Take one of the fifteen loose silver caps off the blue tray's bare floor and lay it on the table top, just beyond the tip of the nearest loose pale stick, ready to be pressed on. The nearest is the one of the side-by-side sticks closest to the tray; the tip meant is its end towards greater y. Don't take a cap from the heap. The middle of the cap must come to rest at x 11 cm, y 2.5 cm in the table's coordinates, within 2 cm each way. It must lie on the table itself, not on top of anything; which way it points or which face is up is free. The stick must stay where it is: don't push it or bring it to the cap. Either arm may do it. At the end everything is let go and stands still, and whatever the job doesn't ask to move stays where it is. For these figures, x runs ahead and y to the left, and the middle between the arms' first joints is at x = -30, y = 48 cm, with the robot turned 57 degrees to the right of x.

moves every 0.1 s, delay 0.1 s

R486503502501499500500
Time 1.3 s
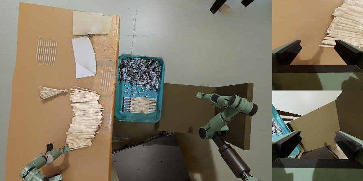C588 R606808246498600501590503456077e599785201 L397794176502600501596497528078e378771133

R474507503501498500500
R462509505504491501500
R455510507507486501500
R448512507508483501500
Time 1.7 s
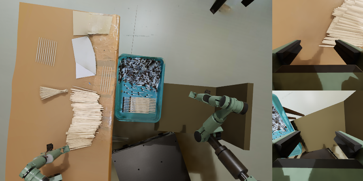C588 R593811249496600506593506465077e592785195 L397794176502600501596497528077e378771133

R443513508509482502500
R442513508509482502500
R442514508509481501500e499509481
R442515508509481501490e507511486
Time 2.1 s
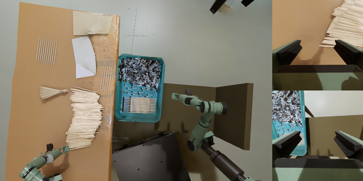C588 R568816253490598519599511494077e584786184 L397794176502600501596497528077e378771133

R445516508509481501490
R445517508509482502488
R444519508509482502500e511508495
R445521507509482501493e517509502
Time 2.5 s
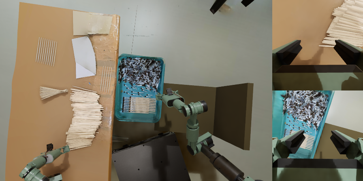C588 R542822258481594529596512524064e585789179 L397794176502600501596497528077e378771133

R448523508510481501494
R448525508510481502491
R448527508509482501495
R450527507508483501492e510501514
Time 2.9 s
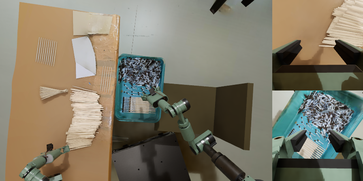C588 R519832262470588535584508553054e589792179 L397794176502600501596497528077e378771133

R453526507508483502495e512500518
R462523508508486501500
R468522506506489501500
R475517503503492501500
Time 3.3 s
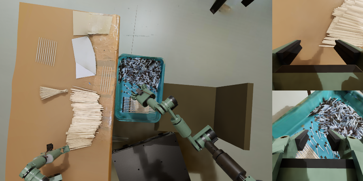C588 R499842265459583537569501572047e591791184 L397794176502600501596497528077e378771133

R482513502502496501500e500495512
R491508501e503498509
R500503501
R501501500
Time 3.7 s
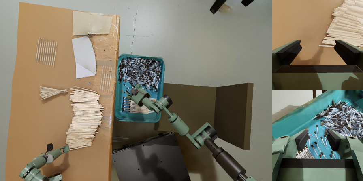C588 R492847265456582537564500577047e590790187 L397794176502600501596497528077e378771133

R501502499
R502502499
hold
hold
R495506503498506498473
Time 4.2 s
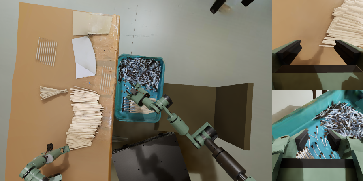C588 R492846265456582537564500577047e589789187 L397794176502600501596497528077e378771133

R491511506497512497473
R487511507498512498482
R486512508498511498500e477480513
R490511507499504498500e489485515
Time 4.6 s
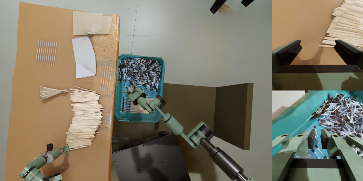C588 R489852268465585540576501565016e582785189 L397794176502600501596497528077e378771133

R494509506500497499500
R497507504500496500500
R498505502500496500500
R499504501
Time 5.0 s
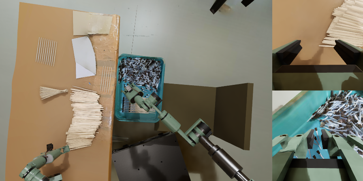C588 R486856269465585539575500566018e580781193 L397794176502600501596497528077e378771133

R499504501500498500500
R499502500e505500506
Re505501505
hold
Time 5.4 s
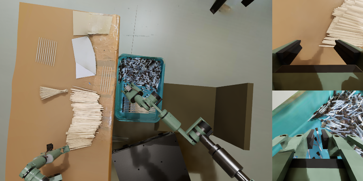C588 R485857270464585538573500568018e580781194 L397794176502600501596497528077e378771133

hold
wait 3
R500502501500498500500
R499504501500497500500
R499505501500497500500
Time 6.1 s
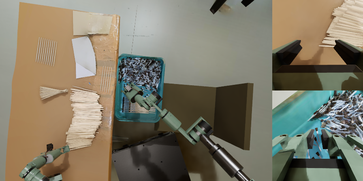C588 R485857270464585537572500570018e581781195 L397794176502600501596497528077e378771133

R499505501500496500500
R499504501500497501500
R499503501500498501500
R500503500
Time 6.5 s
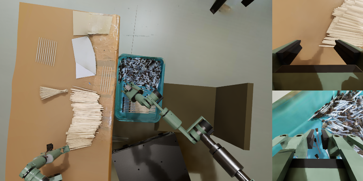C588 R485859270461585536568500573018e581780196 L397794176502600501596497528077e378771133

R500502501500498500500
R500501501500498500483e503498506
R500500501500500500483e502499505
R501501500500500499491
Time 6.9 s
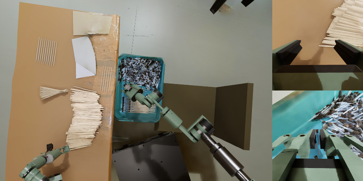C588 R484859271460584535566501575007e582780197 L397794176502600501596497528077e378771133

hold
hold
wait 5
R500486499
R500472499500498500497
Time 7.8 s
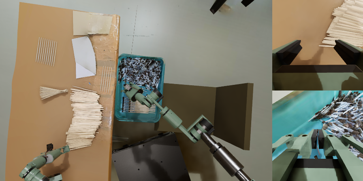C588 R484858270461585535566500575004e582780198 L397794176502600501596497528077e378771133

R501462494500495501497
R502454491500493501497
R504448486500492500497
R504442484500491501497
